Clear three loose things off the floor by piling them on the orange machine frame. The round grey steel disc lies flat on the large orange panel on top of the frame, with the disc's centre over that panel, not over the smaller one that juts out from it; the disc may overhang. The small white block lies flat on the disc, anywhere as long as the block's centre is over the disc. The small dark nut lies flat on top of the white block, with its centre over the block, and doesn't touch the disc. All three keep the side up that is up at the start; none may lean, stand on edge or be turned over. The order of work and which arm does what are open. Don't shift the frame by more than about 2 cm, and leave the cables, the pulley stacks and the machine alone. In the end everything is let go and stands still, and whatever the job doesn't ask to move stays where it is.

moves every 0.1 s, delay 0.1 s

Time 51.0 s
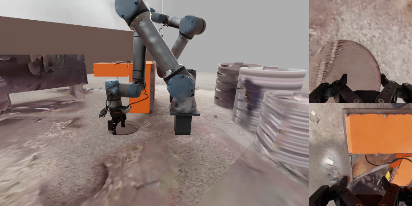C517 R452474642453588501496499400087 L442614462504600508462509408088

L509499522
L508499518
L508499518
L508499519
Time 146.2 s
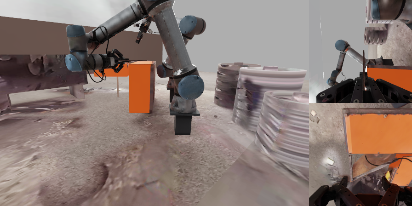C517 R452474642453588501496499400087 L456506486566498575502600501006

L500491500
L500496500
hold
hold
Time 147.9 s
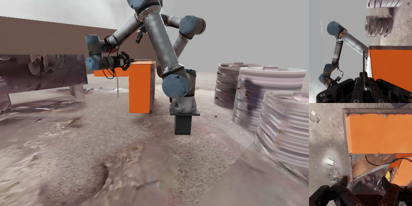C517 R452474642453588501496499400087 L458508536567495574503600504006

L501501502
hold
hold
hold
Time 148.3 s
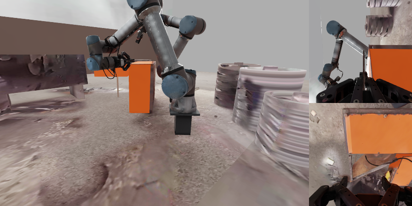C517 R452474642453588501496499400087 L458509537567495574503600504006

L500501499
L500502499
L500503499
L500503500
L500504500
L499504500
L499504500
L499504500
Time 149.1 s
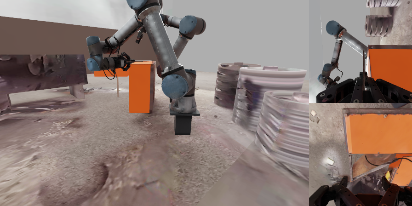C517 R452474642453588501496499400087 L458510537567495574503600504006

L500504499
L500504499
L500504499
L500504499
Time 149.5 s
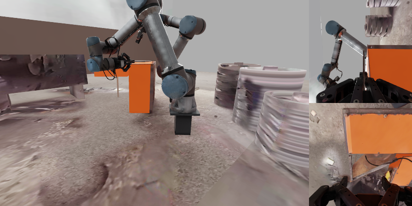C517 R452474642453588501496499400087 L458510537567495574503600504006

L500504500
L500504500
L500504500
L500504500
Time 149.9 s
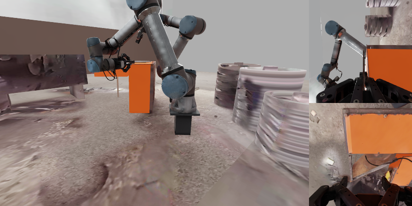C517 R452474642453588501496499400087 L458511537567495574503600504006

L499504500
L499504500
L500505499
L500504499
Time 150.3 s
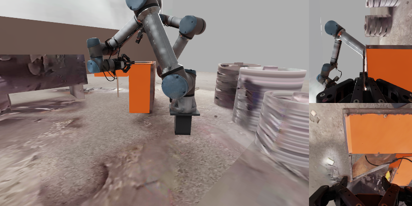C517 R452474642453588501496499400087 L458512537567495574503600504006

L500504499
L500504499
L500504500
L500504500
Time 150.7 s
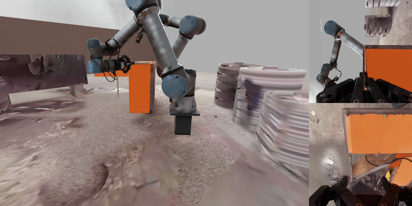C517 R452474642453588501496499400087 L458513537567495574503600504006

L500504500
L500504500
L499504499
L499504499
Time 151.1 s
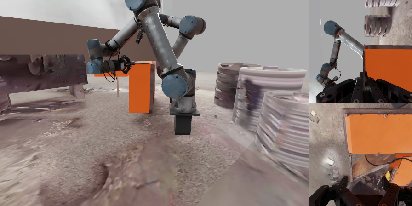C517 R452474642453588501496499400087 L458514537567495574503600504006

L499504499
L500500500
hold
L500499500
L500498501
L500497500
L499497500
L499497500
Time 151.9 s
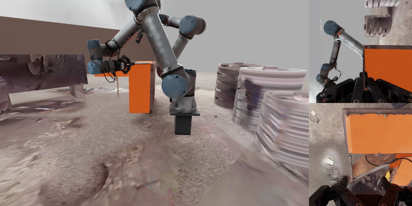C517 R452474642453588501496499400087 L458514537567495574503600503006

L499497500
L499497500500500500540
L499498500500500500540
L500498500500500500540
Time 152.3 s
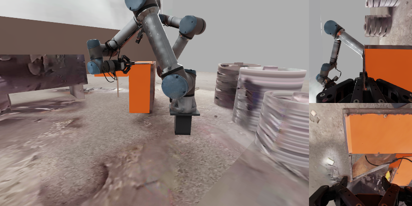C517 R452474642453588501496499400087 L458514537567495574503600503006

L500499499500500501540
L500499499500500501537
L500500499500500501522
L500500499500500500509
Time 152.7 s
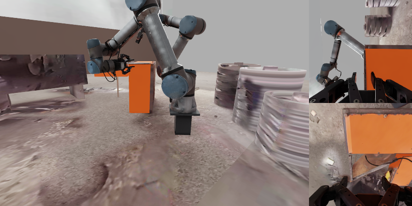C517 R452474642453588501496499400087 L458513537567496574503600503044

hold
hold
hold
hold
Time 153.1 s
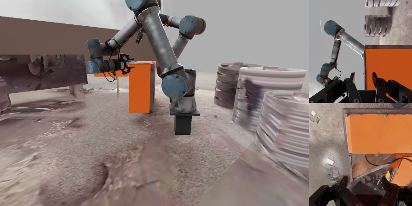C517 R452474642453588501496499400087 L458513537567496574503600503050

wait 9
L491501492
L476504474
L468505464
L472505468
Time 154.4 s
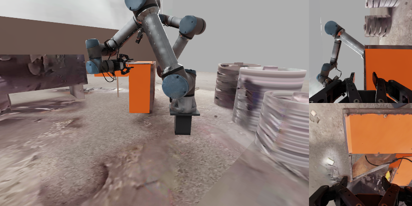C517 R452474642453588501496499400087 L456514535567495574503600503050

L480504476
L489502486
L494501493
L498501497
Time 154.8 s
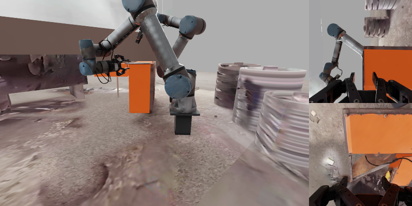C517 R452474642453588501496499400087 L450515528567495574503600503050

hold
hold
L502500502
L502499503
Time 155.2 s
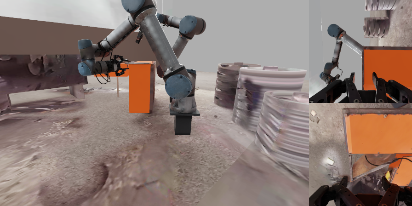C517 R452474642453588501496499400087 L450515527567495574503600503050

L502499503
L502499503
L502499502
L502499501
L501499501
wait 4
R497496496500498501500
R490485483499494502500
R481469462499487504500
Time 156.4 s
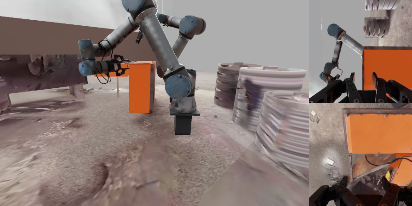C517 R452474641453588501496499400087 L450515528567495574503600503050

R471449435498479506500
R465430406496471509500
R472440419497475508500
R474428397495470509500
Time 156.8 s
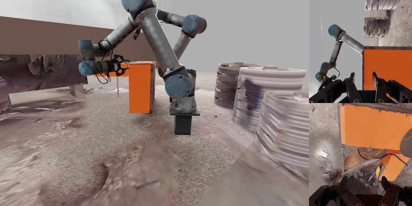C517 R446464628449586493511498401087 L450515528567495574503600503050

R482417375494464510500
R488431396495470508500
R498419373493465509500
R502440404494474506500
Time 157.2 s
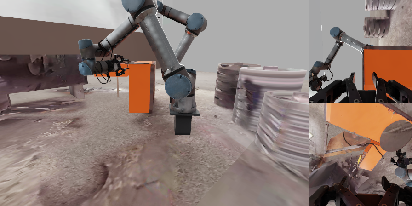C517 R441446603447581475537496407087 L450515528567495574503600503050

R515428382493468507500
R515446410494475505500
R530433386492469506500
R526449413494476505500
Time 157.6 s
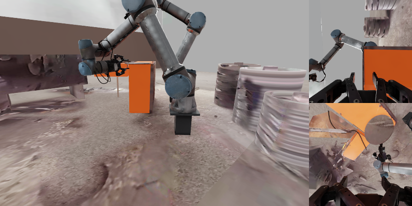C517 R443430577450576459558494419087 L450515528567495574503600503050

R542437393492470505500
R558430383491466505500
R550443405493472504500
R562440402492470504500
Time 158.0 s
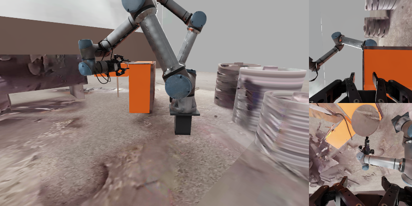C517 R452415552459571443576493436087 L450515528567495574503600503050

R567444410492471503500
R567448419492473503500
R557459436494478502500
R541472457496485501500
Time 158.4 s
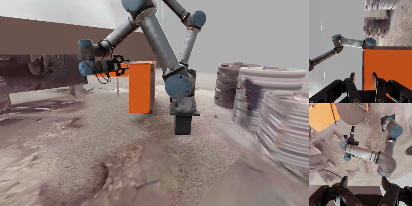C517 R466402530472566430590492456087 L450515528567495574503600503050

R525483475498491501500
R513491487499496500500
R507496494
R503498497
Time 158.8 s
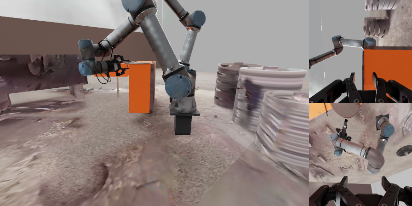C517 R474397522479564426593491465087 L450515528567495574503600503050

R501499498
hold
hold
R505497495499498501500
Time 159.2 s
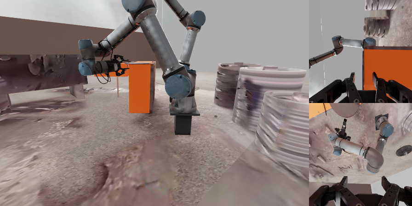C517 R475396522479564426593491466087 L450515528567495574503600503050

R519488484498493501500
R542475466496486501500
R572459447493477501500
R606445433491469501500
R592453444492474501500
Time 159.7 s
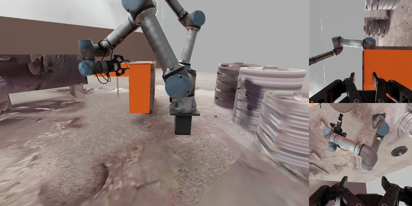C517 R483391515486562423597491475087 L450515528567495574503600503050

R618445442491468500500
R590459459493476500500
R621449458491469499500
R594462471493476499500
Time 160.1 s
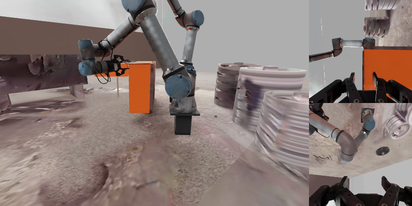C517 R508379501505556417600491500087 L450515528567495574503600503050

R629451472491468498500
R601462482493475499500
R635452488491467498500
R606464494493474498500
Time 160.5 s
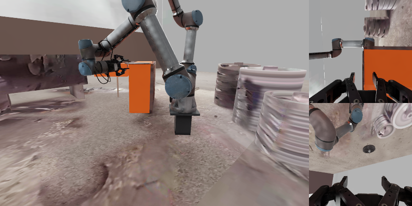C517 R535368494525550417597491524087 L450515528567495574503600503050

R636456505492467497500
R605467507494475497500
R630460520492468496500
R599470519494476497500
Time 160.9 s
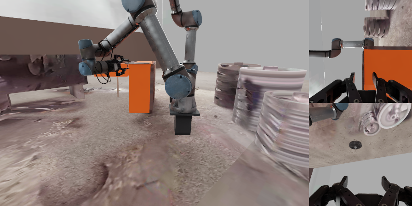C517 R564359493546544423588491547087 L450515528567495574503600503050

R619465532493471496500
R627463545493468495500
R602471539495474496500
R601472547495473496500
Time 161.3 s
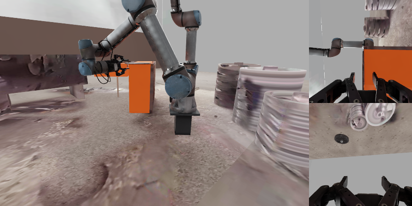C517 R592350500564539433574492567087 L450515528567495574503600503050

R587476547495476496500
R570481541496481497500
R549487530497486497500
R530492519499492498500
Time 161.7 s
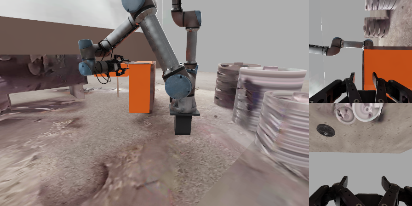C517 R613344510577534446559493580087 L450515528567495574503600503050

R516496510500495499500
R508498505
R504499502
hold
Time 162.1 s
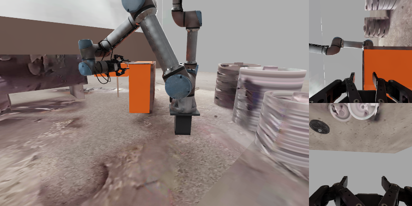C517 R619343514580533450555493583087 L450515528567495574503600503050

hold
hold
R506491512497499499500
R523468548488495499500
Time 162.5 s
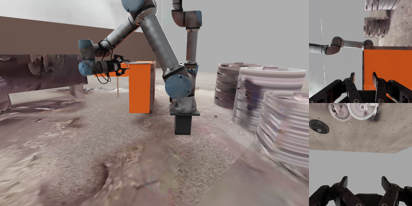C517 R619343514581533451554493584087 L450515528567495574503600503050

R546436608476488497500
R544439604477488498500
R535452586482490498500
R549437640473485498500
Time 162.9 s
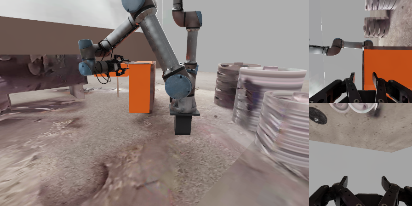C517 R626332531584525452548504587087 L450515528567495574503600503050

R539451614478488498500
R531461595482490499500
R545448670470482498500
R536460641475485499500
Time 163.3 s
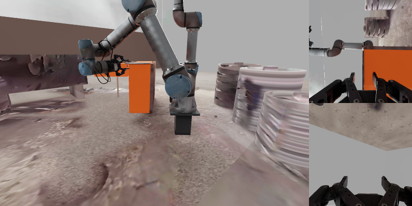C517 R636320557589515457540519590087 L450515528567495574503600503050

R529468619479487499500
R538467705466478499500
R528477668473482500500
R522483641477485500500
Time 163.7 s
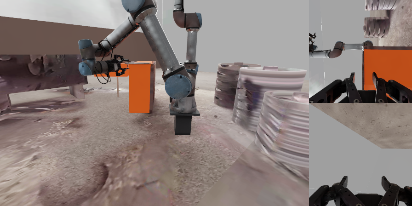C517 R644311592594506467528538588087 L450515528567495574503600503050

R523497732463476501500
R516502688470481501500
R512505656476484501500
R507506604484489501500
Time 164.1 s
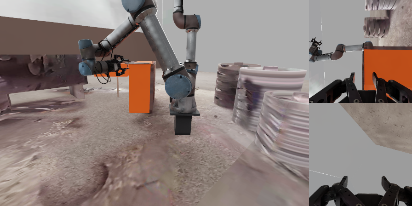C517 R650308636598500482514558580087 L450515528567495574503600503050

R501533696470479502500
R499531668474482502500
R498528646477485502500
R497521600484490501500
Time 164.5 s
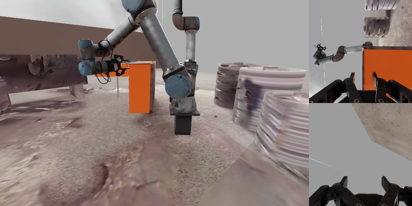C517 R651312671600499495504573569087 L450515528567495574503600503050

R483562686470480504500
R484556659474483504500
R485551637478486504500
R465601705464478507500
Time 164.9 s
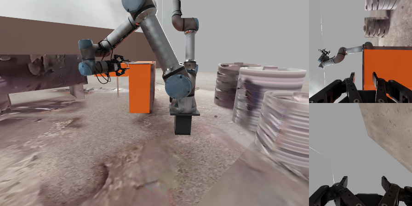C517 R649321705600501508494584554087 L450515528567495574503600503050

R469586663471482505500
R474572631476486504500
R453619673466480507500
R461598634473484506500
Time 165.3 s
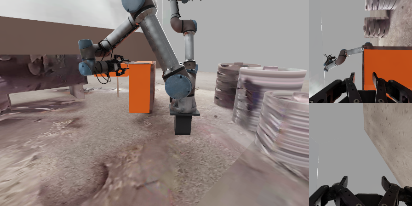C517 R642339744597509521484594531087 L450515528567495574503600503050

R468580606478488505500
R450620630470484507500
R460597600477488505500
R467579578481490504500
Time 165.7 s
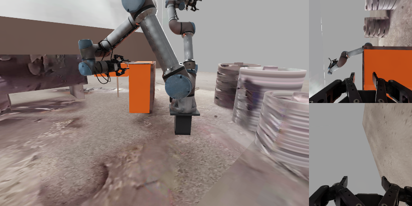C517 R633362774593519530477597508087 L450515528567495574503600503050

R454608591476488506500
R464585569481491504500
R455606577477490506500
R465581557482493504500
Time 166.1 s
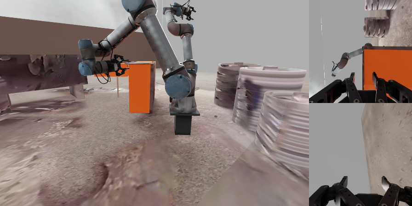C517 R623385795589529535474596488087 L450515528567495574503600503050

R469573548484494504500
R479550531489496502500
R487532520493497502500
R492519512496498501500
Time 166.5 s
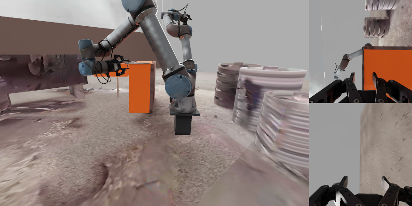C517 R616402807586537535472592474087 L450515528567495574503600503050

R496511507
R498506504
R499504503
R500502502
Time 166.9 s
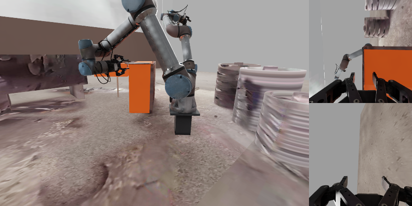C517 R614405808585538535471591471087 L450515528567495574503600503050

R500502501
R500502501
hold
hold
hold
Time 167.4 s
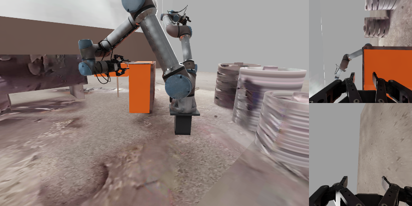C517 R614406809585538535471591471087 L450515528567495574503600503050

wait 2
R498504503499499500500
R492520510495497502500
R481544521490493504500
R468575533483488507500
R454609544476482509500
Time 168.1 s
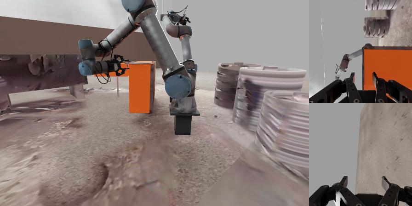C517 R612410811584541536471590467087 L450515528567495574503600503050

R460595537480485508500
R449619538475480510500
R460591527481485507500
R446620527476480510500
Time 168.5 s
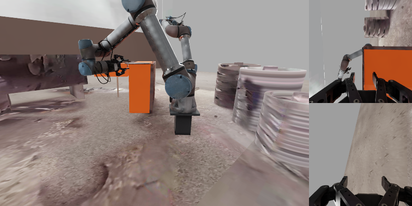C517 R602433820575553539470580448087 L450515528567495574503600503051

R458594520481484508500
R442627518475478511500
R454601512481482508500
R437634506474476512500
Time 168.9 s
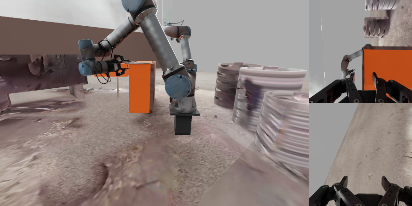C517 R591459825565565539474567430087 L450515528567495574503600503051

R450605502480481509500
R433637491474474513500
R448608490480480510500
R432638476475473514500
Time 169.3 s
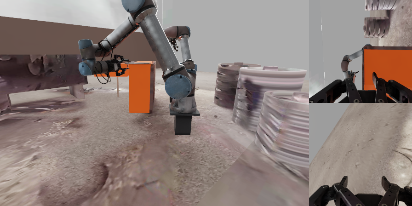C517 R577487826552578536483550415087 L450515528567495574503600503051

R447607479481479511500
R432633462476473515500
R448602468481479511500
R434625448477473515500
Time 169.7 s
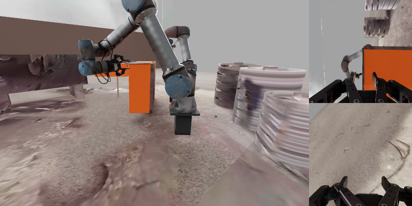C517 R563515821536588530497533406087 L450515528567495574503600503051

R450596457482479512500
R438615437479474516500
R453587449484480513500
R443602429481475517500
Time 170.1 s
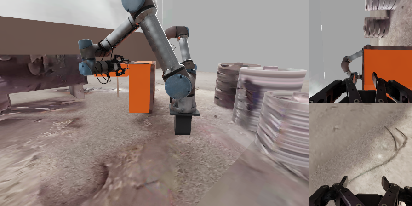C517 R549541809521596520513517402087 L450515528567495574503600503051

R457577443486481513500
R449588424483477516500
R445591409482474519500
R456573423485479516500
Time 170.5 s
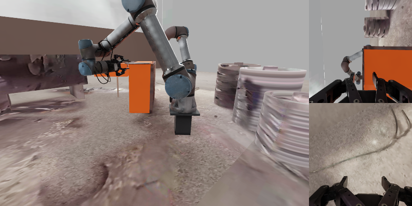C517 R537562794506599509529507405087 L450515528567495574503600503051

R455571414485478518500
R459564412486479518500
R461558411487480518500
R467549419488483516500
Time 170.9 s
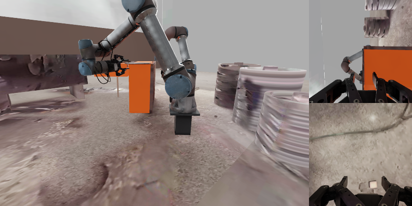C517 R526580774491599496546501411087 L450515528567495574503600503051

R475536436491487513500
R484523457494492509500
R491514474497495505500
R496508486498497503500
